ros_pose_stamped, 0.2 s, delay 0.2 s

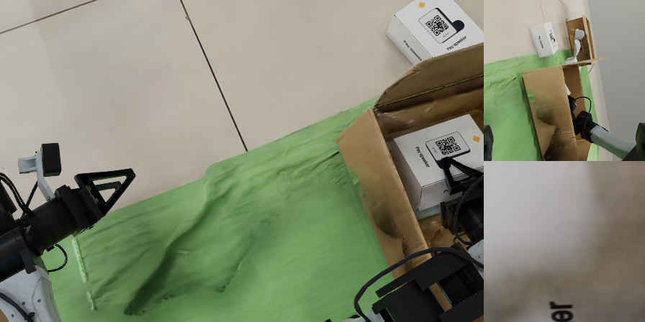R 169 -508 86, 93 -11 -36, -35 6 -93, 75. L 356 12 306, 16 -96 -23, -22 -26 94, 98. Camera 37 -24 1262, 27 -14 -95, -46 -89 0
right_pose: {position: {x: 0.1688, y: -0.5077, z: 0.0857}, orientation: {x: -0.541, y: 0.620, z: -0.421, w: 0.380}}
right_gripper: {position: 0.0748}
left_pose: {position: {x: 0.3560, y: 0.0121, z: 0.3061}, orientation: {x: 0.783, y: -0.039, z: 0.131, w: 0.607}}
left_gripper: {position: 0.0978}

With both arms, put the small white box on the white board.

right_pose: {position: {x: 0.1694, y: -0.5070, z: 0.0787}, orientation: {x: -0.538, y: 0.622, z: -0.417, w: 0.387}}
right_gripper: {position: 0.0346}
left_pose: {position: {x: 0.3559, y: 0.0121, z: 0.3061}, orientation: {x: 0.783, y: -0.038, z: 0.130, w: 0.607}}
left_gripper: {position: 0.0979}
